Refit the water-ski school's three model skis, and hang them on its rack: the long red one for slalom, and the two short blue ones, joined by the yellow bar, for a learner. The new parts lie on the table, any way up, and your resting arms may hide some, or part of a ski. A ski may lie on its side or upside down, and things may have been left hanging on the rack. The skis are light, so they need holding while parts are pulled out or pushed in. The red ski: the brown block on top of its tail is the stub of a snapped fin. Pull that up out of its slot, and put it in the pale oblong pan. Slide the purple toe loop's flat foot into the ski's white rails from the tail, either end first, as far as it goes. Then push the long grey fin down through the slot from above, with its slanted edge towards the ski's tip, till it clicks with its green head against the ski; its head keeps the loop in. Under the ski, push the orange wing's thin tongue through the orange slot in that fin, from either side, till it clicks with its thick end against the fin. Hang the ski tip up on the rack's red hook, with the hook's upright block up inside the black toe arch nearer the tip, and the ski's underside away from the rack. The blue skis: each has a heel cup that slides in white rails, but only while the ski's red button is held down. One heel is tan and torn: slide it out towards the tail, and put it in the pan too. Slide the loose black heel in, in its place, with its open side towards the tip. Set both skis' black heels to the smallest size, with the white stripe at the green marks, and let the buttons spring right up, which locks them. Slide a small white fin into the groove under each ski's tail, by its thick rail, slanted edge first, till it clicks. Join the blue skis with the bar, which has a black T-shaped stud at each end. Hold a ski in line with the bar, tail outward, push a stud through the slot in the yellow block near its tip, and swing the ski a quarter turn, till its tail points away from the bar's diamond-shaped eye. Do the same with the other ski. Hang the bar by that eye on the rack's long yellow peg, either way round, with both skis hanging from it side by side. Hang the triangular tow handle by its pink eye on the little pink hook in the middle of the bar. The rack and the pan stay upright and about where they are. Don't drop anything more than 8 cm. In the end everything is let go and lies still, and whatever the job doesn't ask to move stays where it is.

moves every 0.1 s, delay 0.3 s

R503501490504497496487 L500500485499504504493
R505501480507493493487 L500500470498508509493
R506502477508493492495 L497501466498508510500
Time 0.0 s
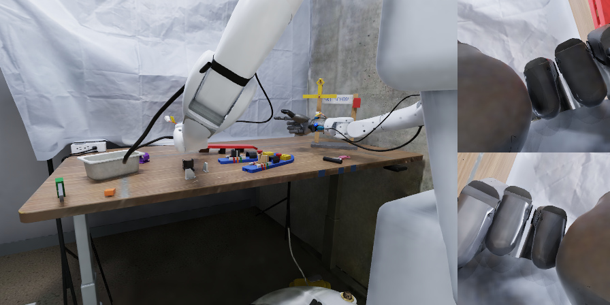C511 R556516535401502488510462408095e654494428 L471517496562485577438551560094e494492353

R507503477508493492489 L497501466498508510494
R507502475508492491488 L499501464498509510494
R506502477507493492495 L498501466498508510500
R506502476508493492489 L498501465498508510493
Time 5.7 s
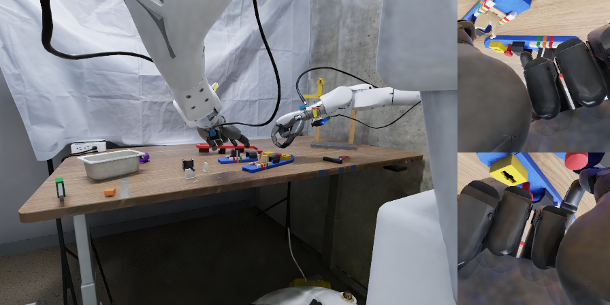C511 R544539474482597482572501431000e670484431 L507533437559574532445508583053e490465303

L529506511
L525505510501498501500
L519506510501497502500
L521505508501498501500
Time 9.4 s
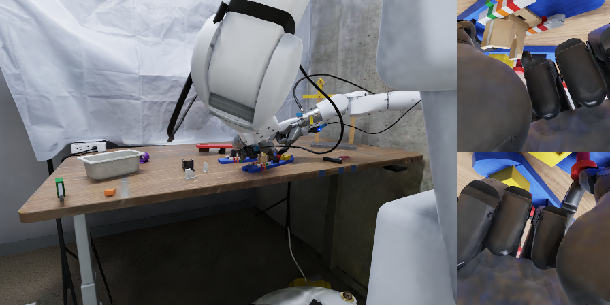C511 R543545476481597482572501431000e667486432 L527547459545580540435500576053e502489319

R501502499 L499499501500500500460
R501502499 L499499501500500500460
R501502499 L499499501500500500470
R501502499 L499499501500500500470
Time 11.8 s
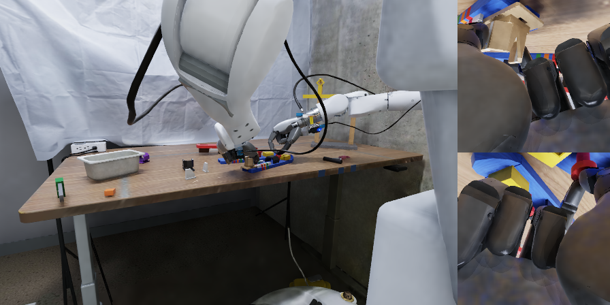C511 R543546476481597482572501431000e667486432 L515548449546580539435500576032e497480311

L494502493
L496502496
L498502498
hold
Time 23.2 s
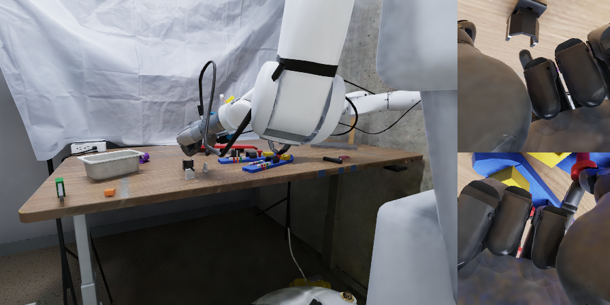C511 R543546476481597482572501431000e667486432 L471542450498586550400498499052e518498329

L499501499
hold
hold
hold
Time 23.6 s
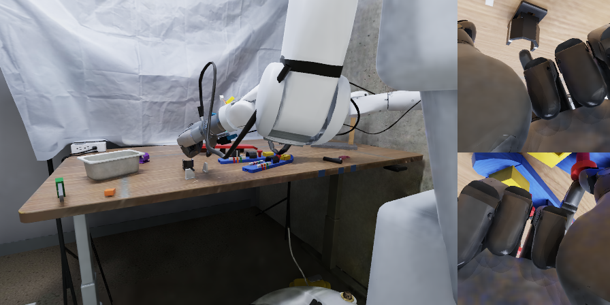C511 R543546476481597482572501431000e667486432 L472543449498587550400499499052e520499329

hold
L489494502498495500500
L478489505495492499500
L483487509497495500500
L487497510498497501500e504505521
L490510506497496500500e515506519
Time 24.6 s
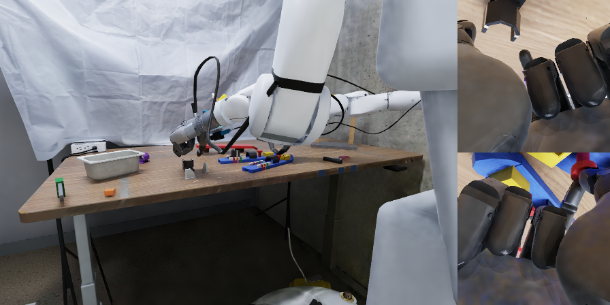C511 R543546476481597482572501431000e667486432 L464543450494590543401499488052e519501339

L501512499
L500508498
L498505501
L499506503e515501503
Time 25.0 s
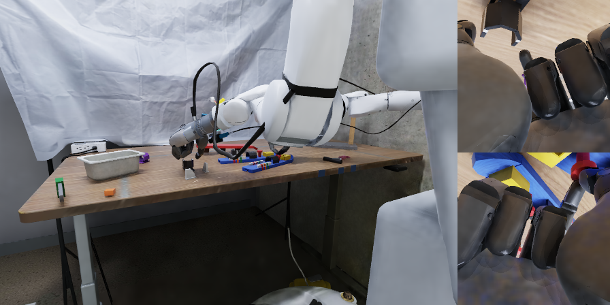C511 R543546476481597482572501431000e667486432 L463546452494590542401499487052e524502342

L499507503e518501504
L500508502
L500506499
L499501500
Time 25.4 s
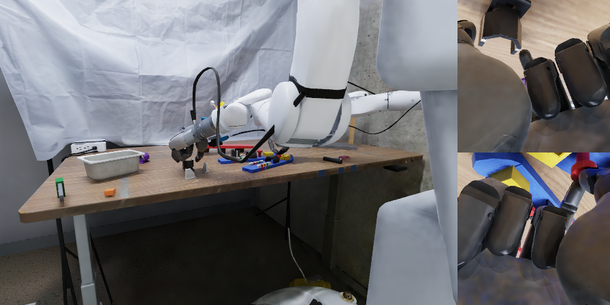C511 R543546476481597482572501431000e667486432 L462548453493590542401499487052e527502343

L500499501501500500460
L500499501501500500460
L500500500500500500468
L500500500500500500469
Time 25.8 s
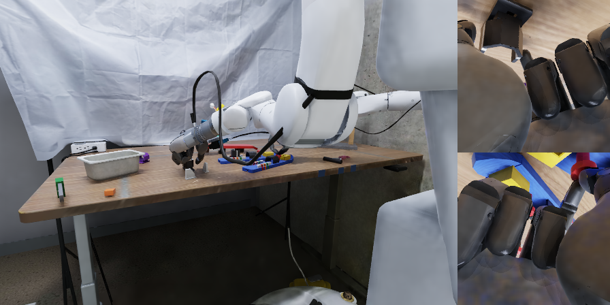C511 R543546476481597482572501431000e667486432 L462550453494591542401499487043e530502344

L500499500500500500469
hold
hold
hold
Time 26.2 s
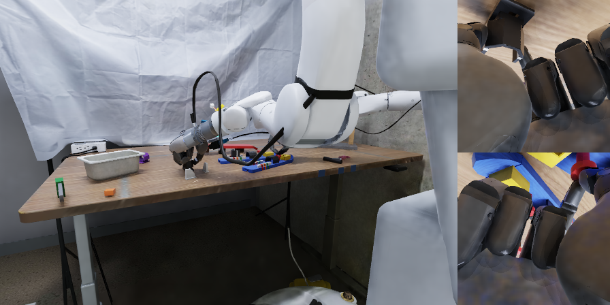C511 R543546476481597482572501431000e667486432 L462550453494590542401499487034e529502343

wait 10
L500481500
L501463500
L510459501501508501490
L521468500502515501490e496496472
L527483494500518501490e502493462
L527494489499518499490
L526498489499518500490
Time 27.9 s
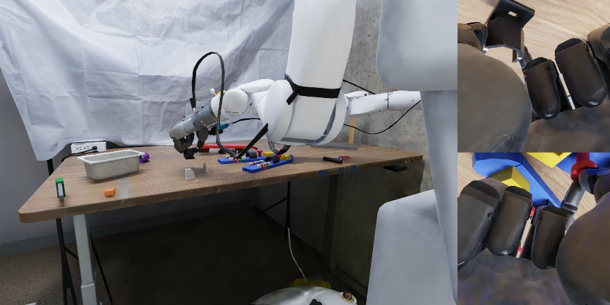C511 R543546476481597482572501431000e667486432 L465538453496590543400499494034e525502340

L524498489500518501490
L524500489500518501490
L523502489499518501490
L523503489499518501490
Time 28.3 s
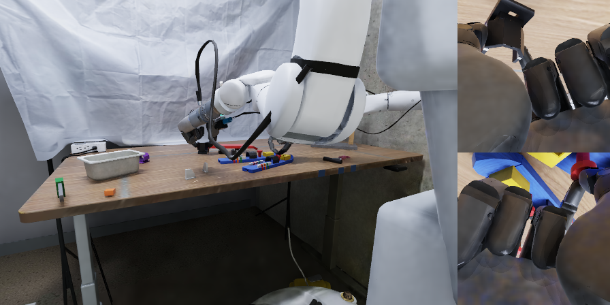C511 R543546476481597482572501431000e667486432 L477535452508590542402500520034e523498326

L523504490499518502490
L522506490499518502490
L523507491500519501490
L522509491500518501490
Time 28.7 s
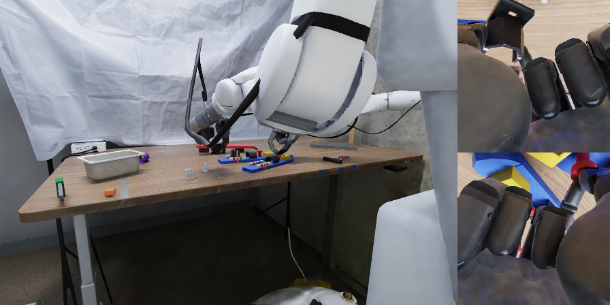C511 R543546476481597482572501431000e667486432 L488535449519590539411499545034e517492314

L521512490499518501490
L521513491499517501490
L516512493499514502490
L513511494499511501490
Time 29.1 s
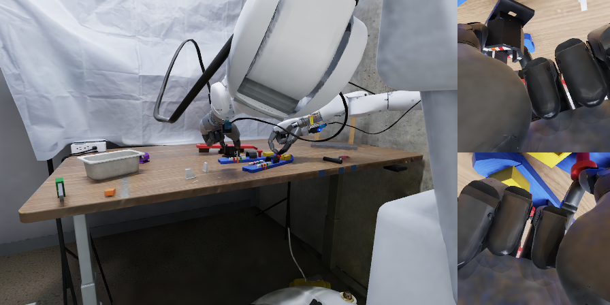C511 R543546476481597482572501431000e667486432 L499537447528590533426499568034e511486308

L510509496500509500490
L507507498500507500490
L504506498500505501490
L504505499500504501490
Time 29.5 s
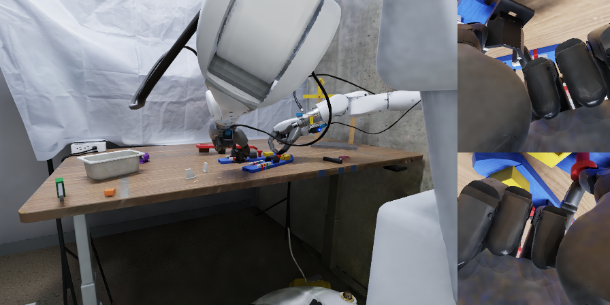C511 R543546476481597482572501431000e667486432 L507541444533591526441499581034e505482307

L506505499500504500490
L506505499500505500490
L505505499500505500490
L503504499500503500490
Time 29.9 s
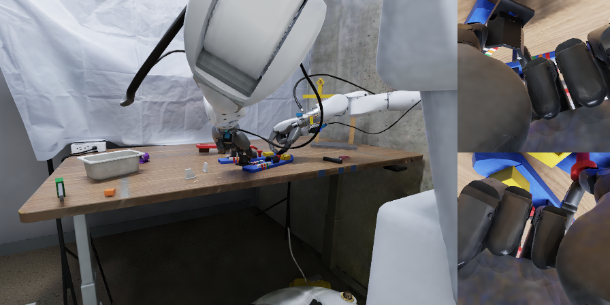C511 R543546476481597482572501431000e667486432 L510543443535591523447498585034e502481308

L501502500
hold
hold
hold
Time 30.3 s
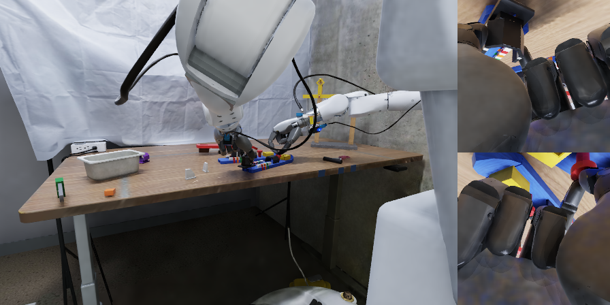C511 R543546476481597482572501431000e667486432 L512545443536591521452498588034e501481309

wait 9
L500505507
L500509515
L503507515
L506503512
L508501508
L508501506
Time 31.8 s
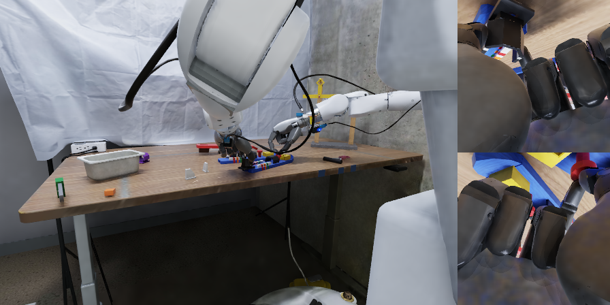C511 R543546476481597482572501431000e667486432 L512547446536591522452498588034e501483312

L512501510
L517501514
L520500516
L519500514
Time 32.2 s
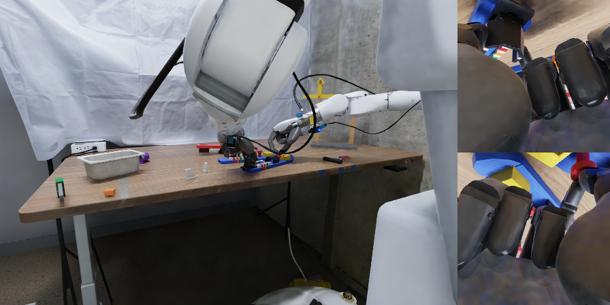C511 R543546476481597482572501431000e667486432 L515547450536591522452498588034e501486315

L516500511
L513500509
L510500508
L509501507
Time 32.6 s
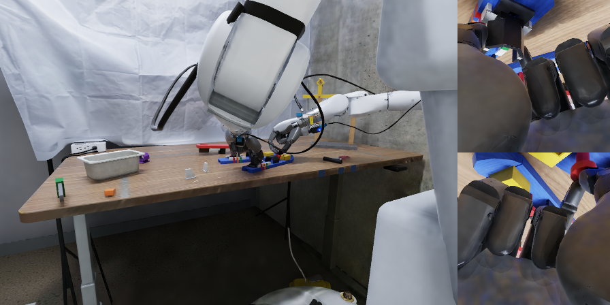C511 R543546476481597482572501431000e667486432 L521547455536591522452498587034e504489319

L507501506
L506501505
L504500503
L504500503
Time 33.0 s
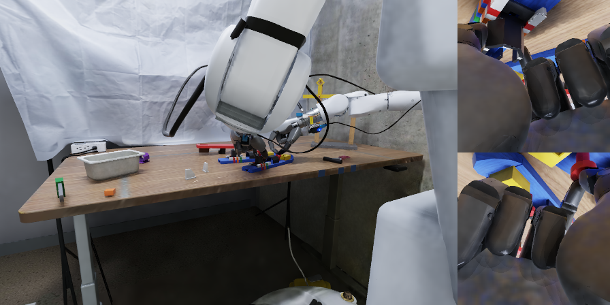C511 R543546476481597482572501431000e667486432 L525547458536591522452498588034e505492322

L505501504
L505500504
L502501502
hold
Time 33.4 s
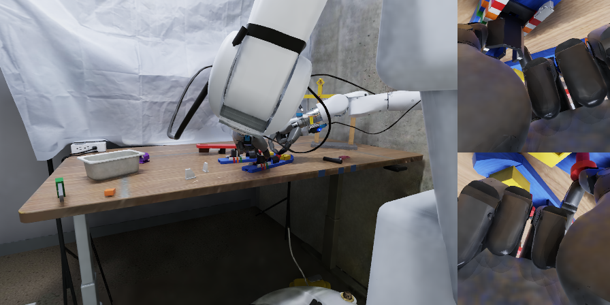C511 R543546476481597482572501431000e667486432 L526547460536591522452498588034e506492323

hold
hold
hold
hold
hold
hold
hold
hold
hold
hold
hold
L500500499
L499500499
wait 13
R501493497500501499514
R502485495501501498506
R504484488505502495538
R503485485508504494536
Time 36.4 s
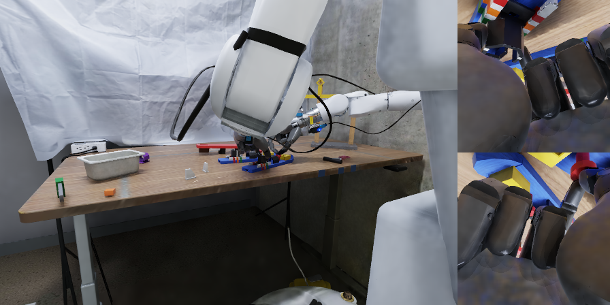C511 R543545476482597482572501431001e667486432 L527547460536591522452498588034e506493324

R501486483507504495520
R498489488504501498500
R497490492504501499518
R499491495505502498518
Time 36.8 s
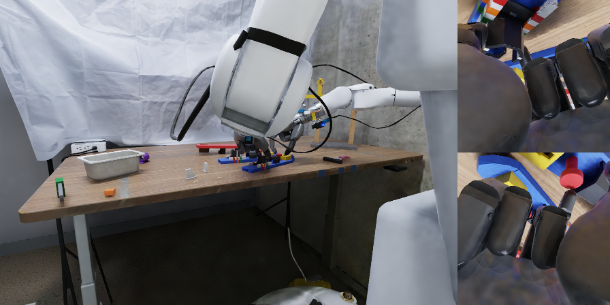C511 R546543472491599489569499427037e670486429 L527547460536591522452498588034e506493324

R498490492504502498510
R497490492503501499500
R497490493504501499500
R498490493504501498500
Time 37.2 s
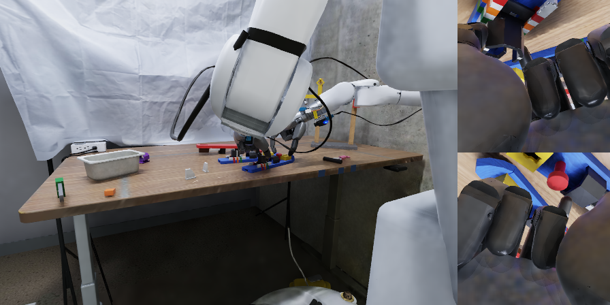C511 R548543468496600495566499425054e671486426 L527547460536591522452498588033e506493324

R497490493503501499500
R495491497
R495493500
R496493502
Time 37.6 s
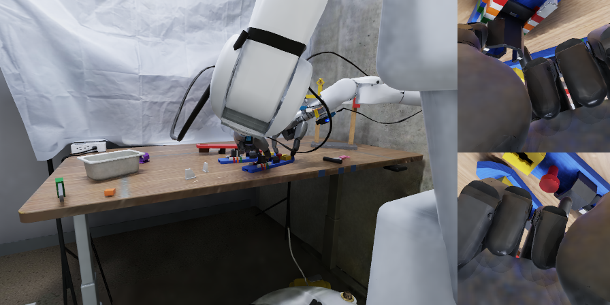C511 R549542465501600499565499424055e671487424 L527547460536591522452498588033e506493324

R496493502
R496493502
R497494502
R498496502
R498497502
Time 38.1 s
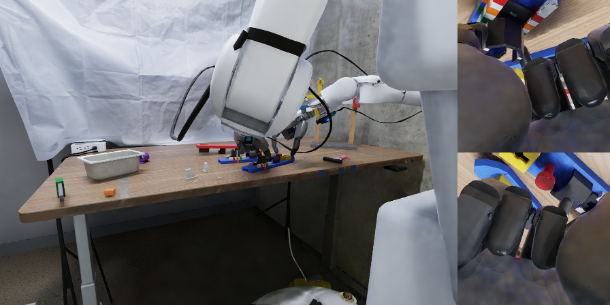C511 R548541464501600500565499424055e671488424 L527547460536591522452498588033e506493324

R499498501
hold
hold
hold
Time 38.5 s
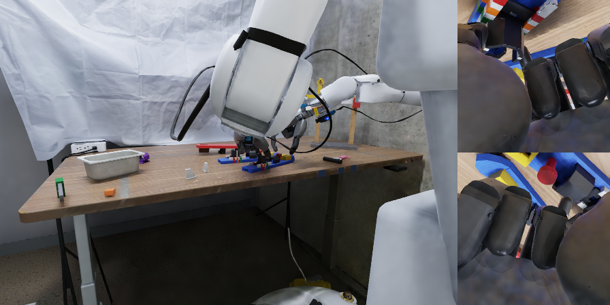C511 R548540465500600500565500424055e671488424 L527547460536591522452498588033e506493324

hold
R491500512497499503476 L500500500501500500519
R482500524495497505476 L500500500501500500519
R479500536496498506490 L500500499500500500517
R487499526498499503500
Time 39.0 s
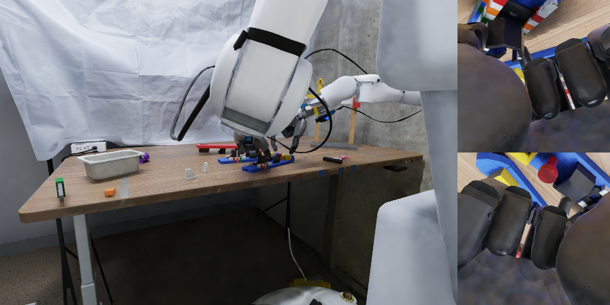C511 R547540465499600499565500424050e670488425 L527547461536591522452498588033e506493324

R487500524497499503476 L496490498
R481500526496497505476 L493480496
R477500534496497506492 L490474495
R486500523497499503500 L493484497
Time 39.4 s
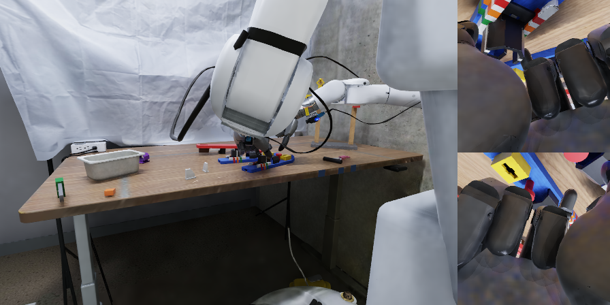C511 R540540474493600493568500426025e665488431 L527547460536591522452498588047e506493324

R486500523497499503493 L487485504501502498500
R481501524495497505493 L481482510502504495500
R478501533495497505500 L470476516503504496500
R486500524497499503500 L477485511
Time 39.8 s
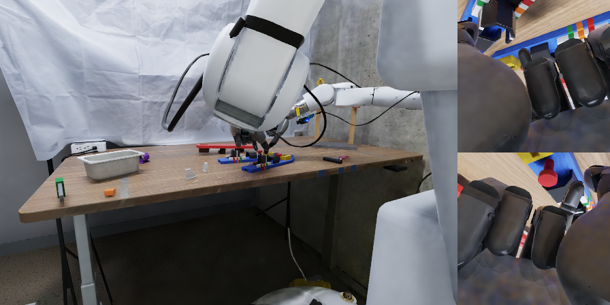C511 R534540483487598487570500429003e657487437 L524540459537590521452499588047e504491322

R494499511 L476494515502503498500
L475499519502505495500
R500502498 L464499523503504495500
L472498518503503497500
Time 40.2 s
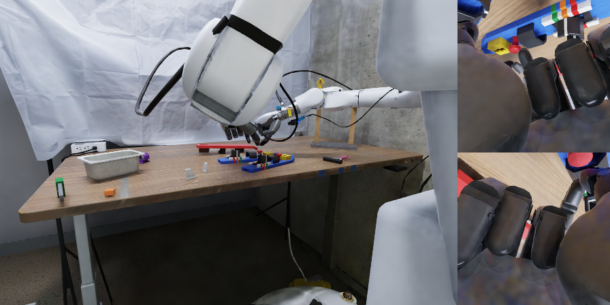C511 R527540492482597482572500430000e649486444 L517534463544587521457500590047e498490327

L479504514502502498500
L484507512502503497500
L486509510501503497500
L488508509
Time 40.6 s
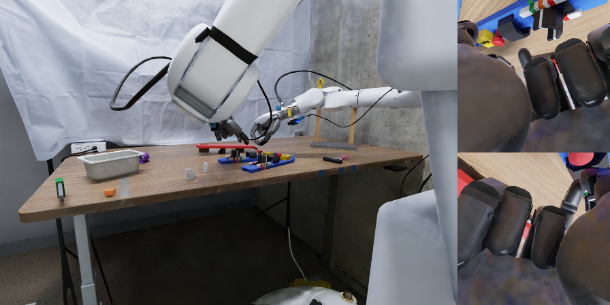C511 R527540492482597481572500431000e649486444 L508534469551584521463500593047e492489335

L491505508501501499500
L495504506501501498500
L496504506
L496504505501502499500
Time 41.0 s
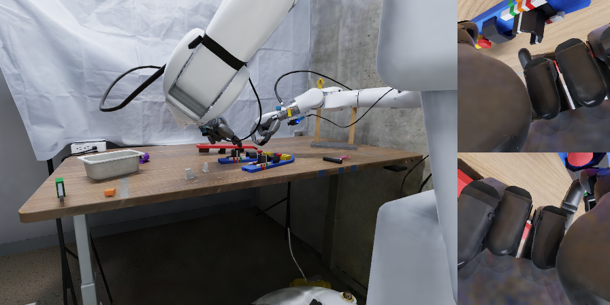C511 R527540492482597481572500431000e649486444 L503538472554582520465500594047e489489341

L496503505
L494503506501501498500
L497501505
L499500503
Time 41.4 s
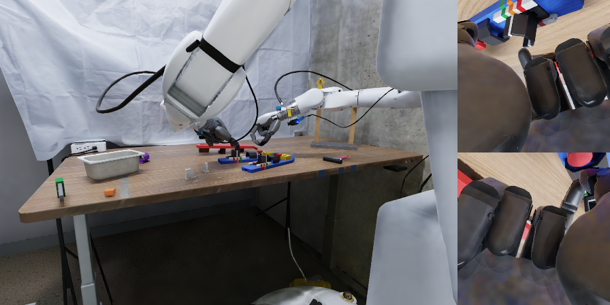C511 R527540492482597481572500431000e649486444 L501539474556581520467499594047e488488345

L502499501
L502499501
L502499501
L502499501
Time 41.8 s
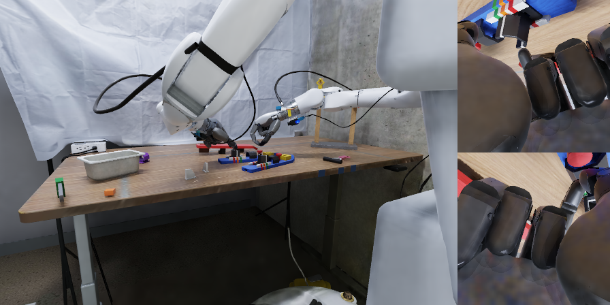C511 R527540492482597481572500431000e649486444 L499540475557580520468499595047e488488347

L502499501
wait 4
R501507501 L502495511
R502514502 L503490521
R502511501 L502492518
R501506501 L500505512499501500500
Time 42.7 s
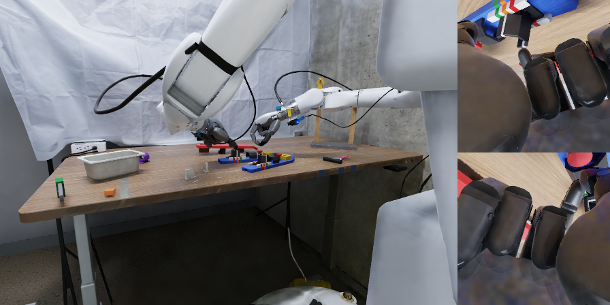C511 R527540492482597481572500431000e649486444 L500540476557580520468499595048e488488348

R499503501 L500516508
R500504501 L500515507
R500503501 L501512504
R500503501 L502512502
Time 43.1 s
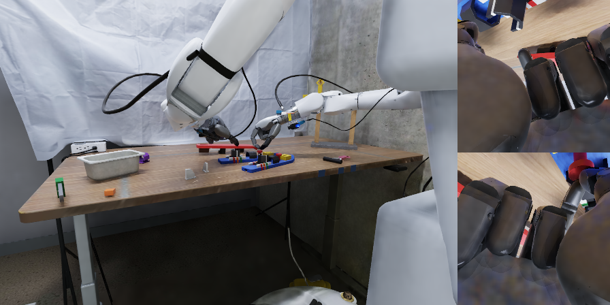C511 R528544492482596481572500431000e648486443 L501539482558579520468499595048e488489353

R500502501 L503512500
R500502501 L502509500
R500502501 L502508500
L503507501
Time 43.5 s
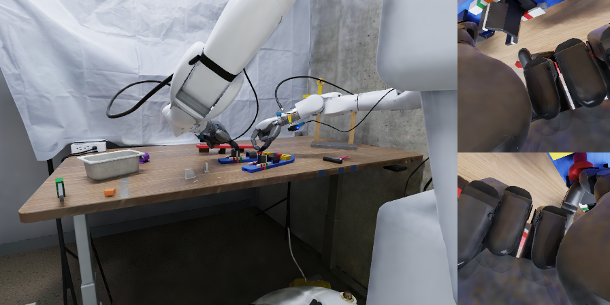C511 R528545492482596481572500431000e648486443 L502543483558579519469500595048e489489357

L504508501
L503507501
L501504500
L500502499
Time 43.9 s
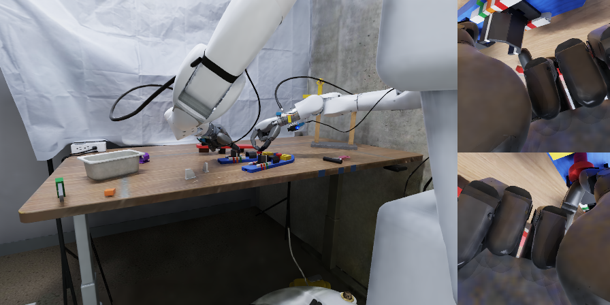C511 R527545492481596481572501431000e647486443 L503546484558579519469500595048e490490358

L499501499500500501460
L499501499500500501460
L499501499500500500470
L499502499500499500470
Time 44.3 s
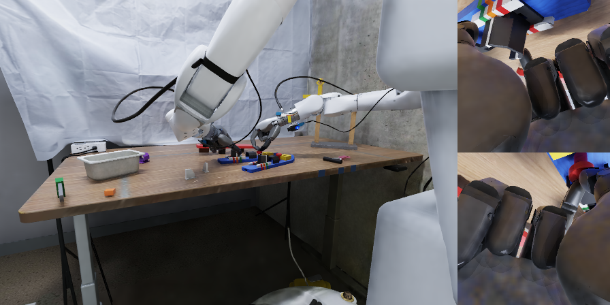C511 R527546492481596481572501431000e647486444 L504547484558579519469500595040e490490358

L499501499500499500470
hold
hold
hold
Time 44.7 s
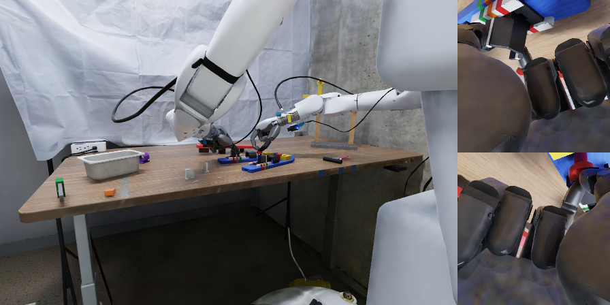C511 R527546492481596481572501431000e647486444 L504547484557580520468499595033e490490358

hold
L503501501
L506501502
L506501502
L508501502
L509501502
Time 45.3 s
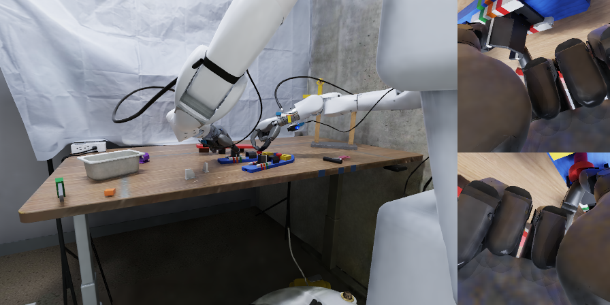C511 R527546492481596481572501431000e647486444 L504547484557580520468499595033e490490358

L509501501
L507501500
L504501500
L504501500
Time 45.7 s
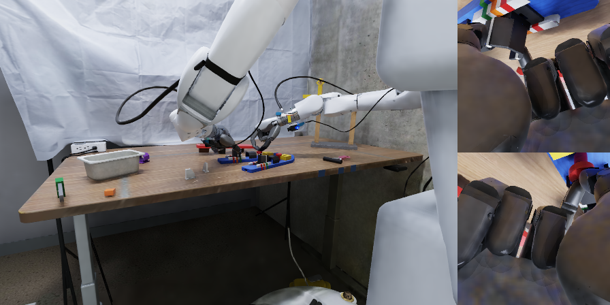C511 R527546493481596481572501431000e647486444 L506547485557580520468499595033e491491358

L503501500
L503501500
L503501500
L502501500
hold
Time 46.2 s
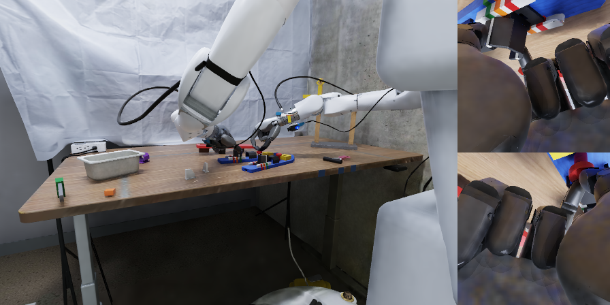C511 R527546493481596481572501431000e647486444 L506547485557580520468499595033e491491358

hold
hold
hold
L501501500
L502500500
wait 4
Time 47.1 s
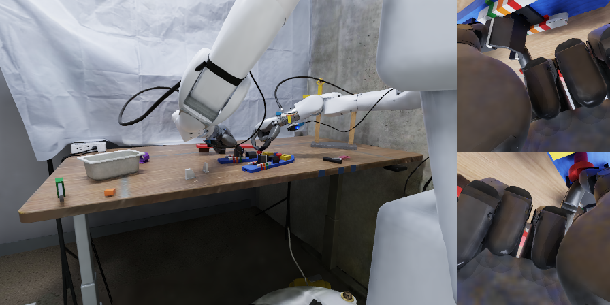C511 R527546493481596481572501431000e647486443 L507547485557579520468499595033e492491358

R500493498501501499514
R500485497502503498506
R499485492503508497519
R496487487504513496517
R495489481504515495528
R493488479504515495520
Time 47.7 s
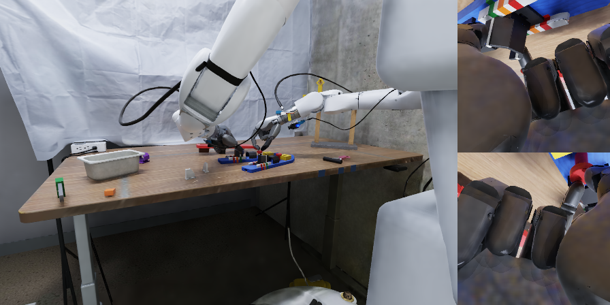C511 R529544493485598484569499427008e649487442 L508547485557580520468499595033e492491358

R492489480504514496528
R491490483503511498520
R492491485503509498510
R493492488503508498500
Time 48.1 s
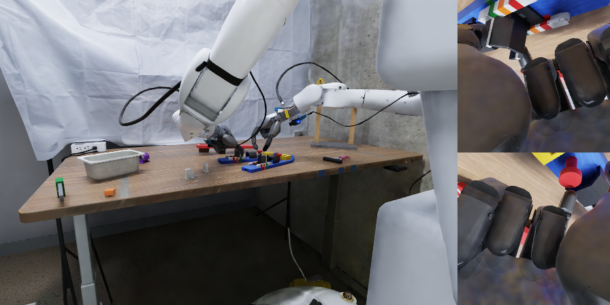C511 R529543489493600493551498414041e649493433 L508547485557580520468499595033e492491358

R492492488502508498500
R493493489502509498500
R493492491502506499500
R493493495
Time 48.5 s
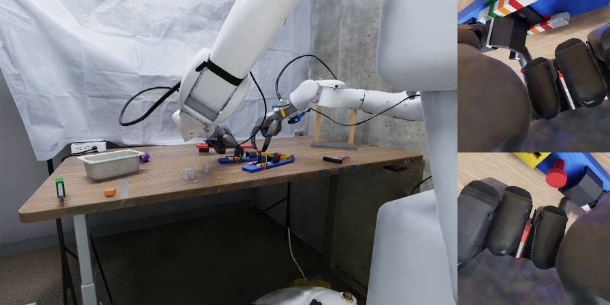C511 R529542484499600499537499407054e644496428 L508547485557580520468499595033e492491358

R495494500
R496494502
R497494502
R497494502
